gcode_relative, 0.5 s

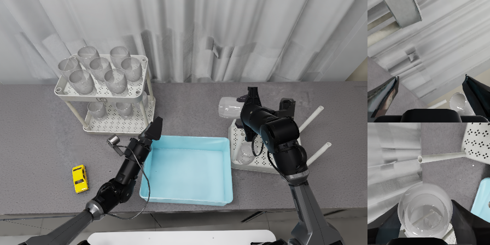R 391 -193 291, 72 11 -68, -68 -1 -73, 63. L 373 79 242, 88 -43 18, -35 -35 87, 92. Camera 1 -8 852, 52 -1 -85, -2 -100 0

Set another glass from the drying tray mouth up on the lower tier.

T1 G91 G1 X9.5 Y57.6 Z-37.9 A10.5 B6.1 C4.6 S51.2
T2 G91 G1 X-7.6 Y-68.0 Z19.9 A-18.3 B5.0 C-8.6 S93.0
